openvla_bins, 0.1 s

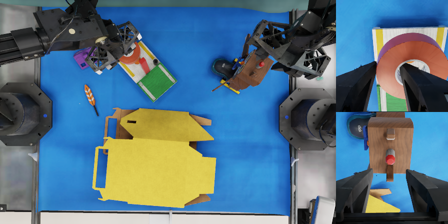R 237 -119 497, -1 3 100, 86 51 -1, 36. L -140 -167 627, 0 -2 100, 76 -66 -1, 24. Camera 722, 0 -2 -100

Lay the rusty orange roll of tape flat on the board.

128 128 128 128 128 128 138 128 129 131 127 127 128 0
